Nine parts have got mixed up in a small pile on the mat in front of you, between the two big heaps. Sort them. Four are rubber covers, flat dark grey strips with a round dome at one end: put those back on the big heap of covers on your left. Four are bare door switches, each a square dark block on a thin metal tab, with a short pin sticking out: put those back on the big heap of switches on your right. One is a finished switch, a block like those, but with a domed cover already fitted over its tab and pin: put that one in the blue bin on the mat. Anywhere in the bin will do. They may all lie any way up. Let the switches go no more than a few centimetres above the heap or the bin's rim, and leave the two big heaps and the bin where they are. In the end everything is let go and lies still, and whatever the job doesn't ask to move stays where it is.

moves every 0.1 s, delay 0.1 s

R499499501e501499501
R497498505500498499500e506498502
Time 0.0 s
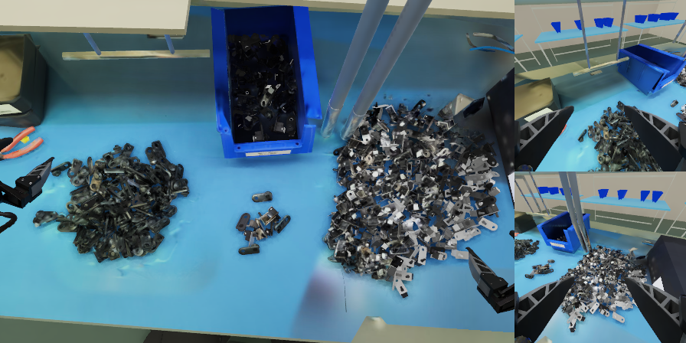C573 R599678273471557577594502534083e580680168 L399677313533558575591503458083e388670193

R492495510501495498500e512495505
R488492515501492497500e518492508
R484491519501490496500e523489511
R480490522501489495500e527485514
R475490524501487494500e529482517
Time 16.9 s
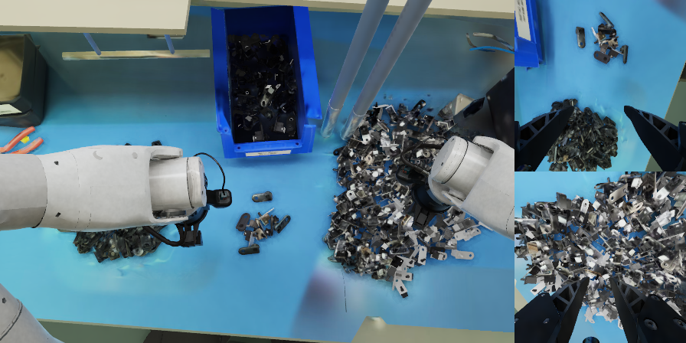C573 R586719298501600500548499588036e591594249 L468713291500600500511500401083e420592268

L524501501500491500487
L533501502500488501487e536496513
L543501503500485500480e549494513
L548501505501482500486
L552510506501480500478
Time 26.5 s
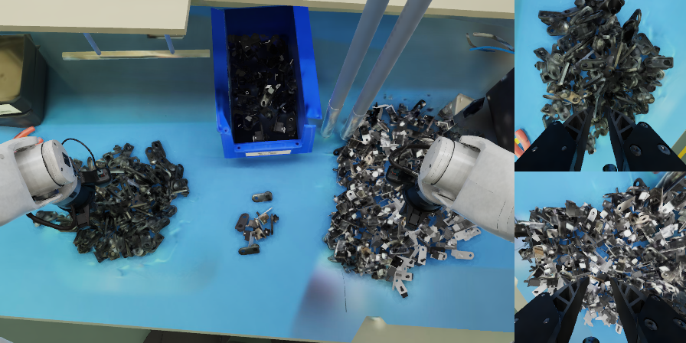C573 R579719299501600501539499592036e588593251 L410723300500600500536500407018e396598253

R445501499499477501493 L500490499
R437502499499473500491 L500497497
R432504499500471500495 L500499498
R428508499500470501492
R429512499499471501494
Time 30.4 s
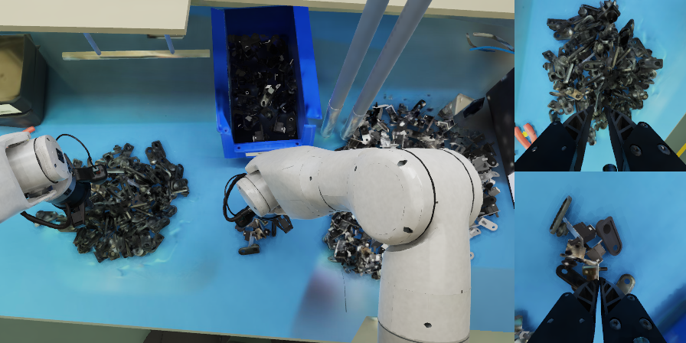C573 R508741300500600500440500580001e544611278 L410719299500600500536501407018e396594250

R499479500
R500475500
R501473499500502500499
R509473497500509500499
R516475494500515500499
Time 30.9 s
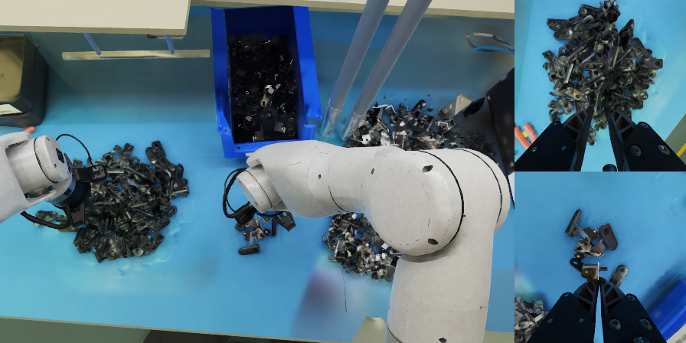C573 R509730299501600500443501582001e547603275 L410719299500600500536501407018e396594250

R524482490500519501499
R527488489501522501499
R526495489500520500499
R522498490500517500499
R513499494500510500499
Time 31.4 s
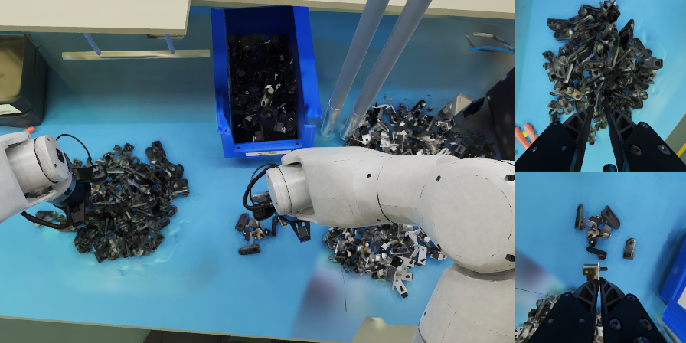C573 R521724294500600500474500597001e559597270 L410719299500600500536501407018e396594250

R505499497500504500499
hold
hold
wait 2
R505498500
R511496499
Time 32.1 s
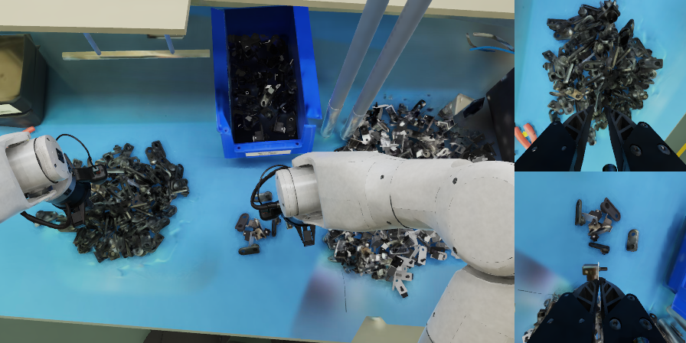C573 R524724293500600500480500598001e563596268 L410719299500600500536501407018e396594250

R524492498
R533490496
R544491495
R551493494
R556496493
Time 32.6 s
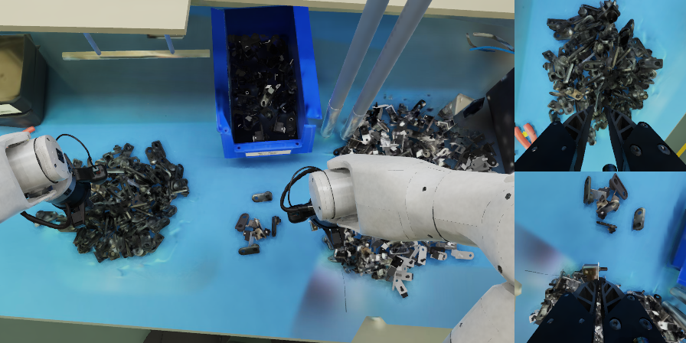C573 R539720291500600501480499598001e572591261 L410719299500600500536501407018e396594250

R558499493
R557500493
R555500493
R547502494
R541504496
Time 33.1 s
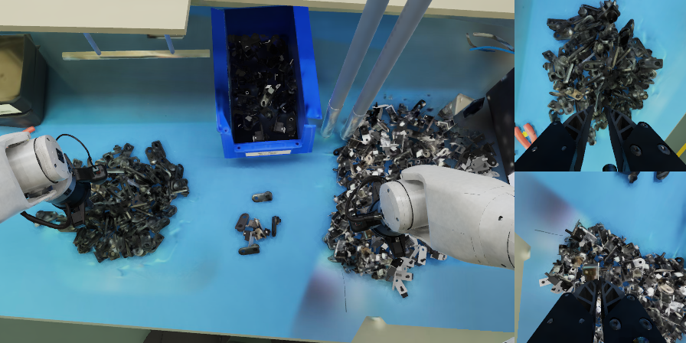C573 R566720287500600500480500598001e584589250 L410719299500600500536501407018e396594250

R528509498
R518514499
R508518499
R503518499
R501513500
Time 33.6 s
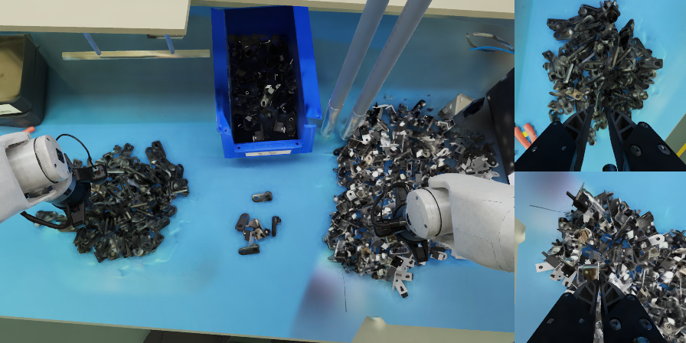C573 R576725286500600501480499598001e588591249 L410719299500600500536501407018e396594250

R501508500
R501504500500500500516
R500501500500500500516
R500500501500500500511
hold
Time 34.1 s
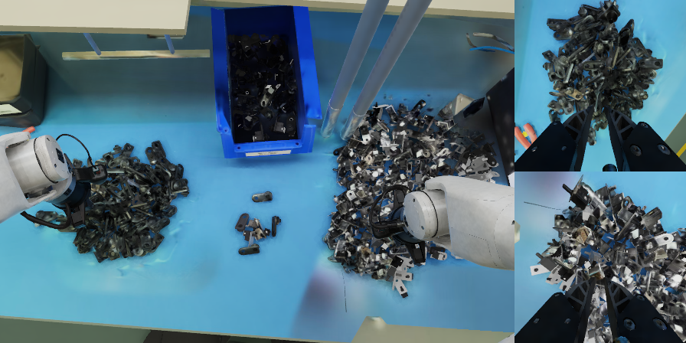C573 R576728285500600500481500598015e588594251 L410719299500600500536501407018e396594250

hold
hold
R501494500 L505500499
R500488500 L510500498
R500481500 L524500495500503500500
R500476500 L534500492500504500500
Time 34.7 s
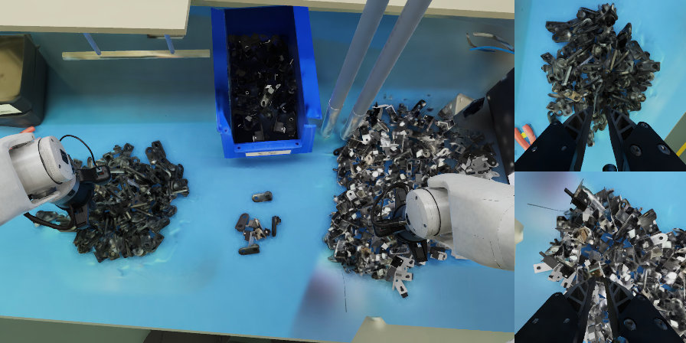C573 R576725286500600500481500598016e588592250 L413719299499600500536501407018e397594251

R500482501 L547501488500506499500
R500491501 L554501486500507500500
R500497498 L563502483500507500500
L567502482500508499500
L570506480499509499500
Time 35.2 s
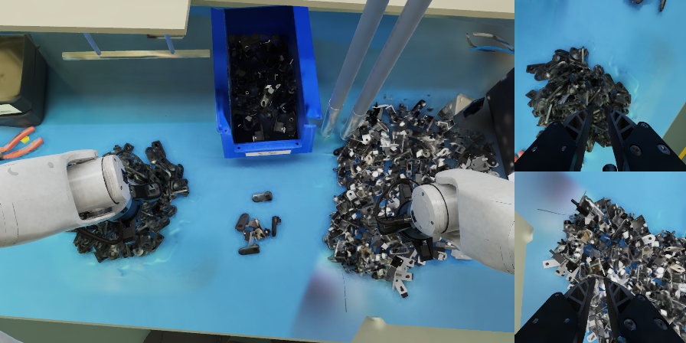C573 R576719286500600500481500598016e587588246 L438719292499600501527501404018e403595258

L571509481499509500500
L570512481499508500500
L567514482500508500500e555511539
L560515485500507500500e557510532
L554515489500506499500
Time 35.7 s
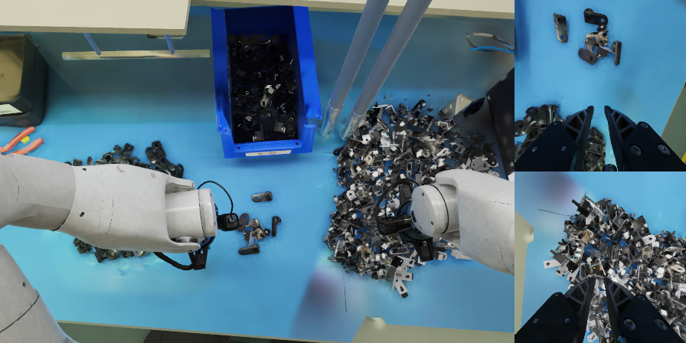C573 R576719286500600500481500598016e587588246 L473725281499600500514500401018e423600275

L543513492500505499500
L535511494500504500500
L522507497
L512504500
L505501501e508497500
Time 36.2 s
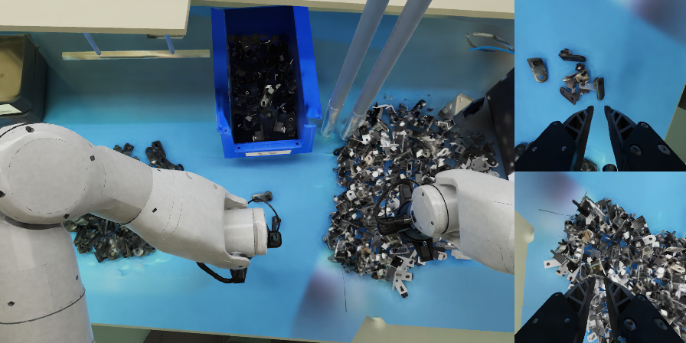C573 R576719286500600500481500598016e587588246 L490730276499600500507500400018e440606282

L503500501e506496499
L501500502
L500500502
L501500502
hold
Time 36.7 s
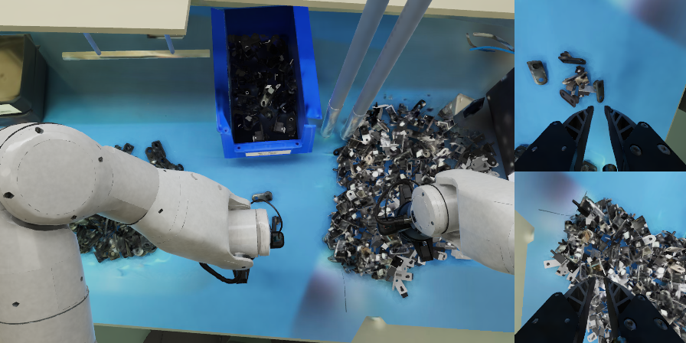C573 R576719286500600500481500598016e587588246 L491730276499600500507500400018e442605282

hold
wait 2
L502501500
L504501500
L506505500
L507508501
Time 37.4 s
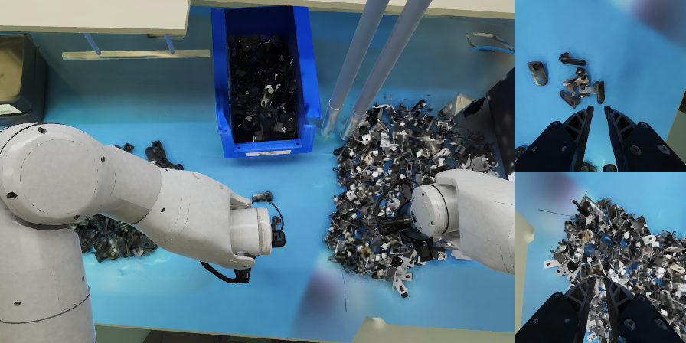C573 R576719286500600500481500598016e587588246 L492731276499600500507500400018e443606282

L505512500
L502514500
L500516500
L500517501
L499515501
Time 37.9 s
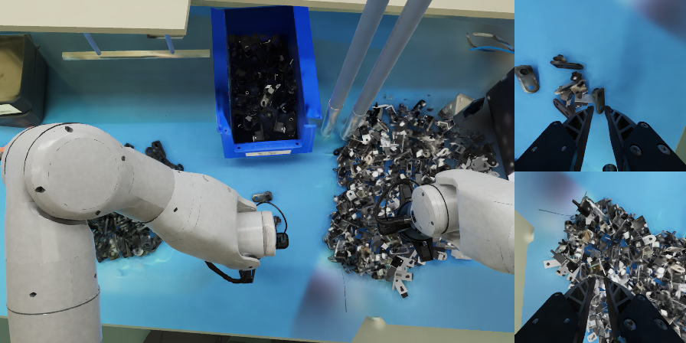C573 R576719286500600500481500598016e587588246 L493737276499600500507500400018e446611284

L499513500e511503501
L500508500e512499500
L499504501
L500502502501500500493
L500501501501501500493
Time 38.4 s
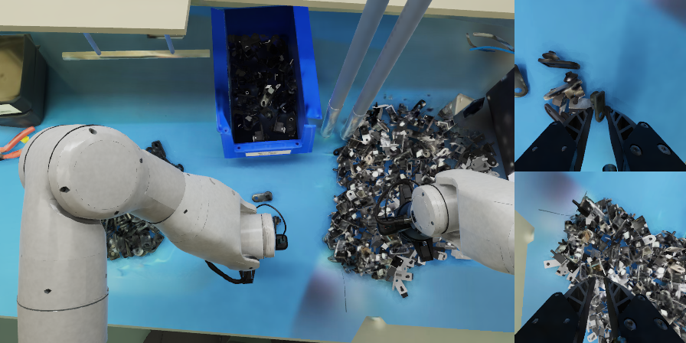C573 R576719286500600500481500598016e587588246 L493742276499600500507500400018e450613285

L500501501501501500490
L499501502501500500491e505496499
L499501502501500500491e504496499
L499500503501500500495
L499500503501500500495
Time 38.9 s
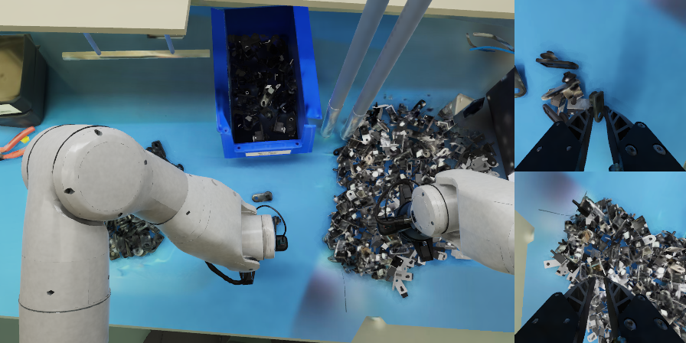C573 R576719286500600500481500598016e587588246 L493742276499600500507500400013e451612285

L499501502501501500495
L499501502
L499500503
L499500503
L499501503
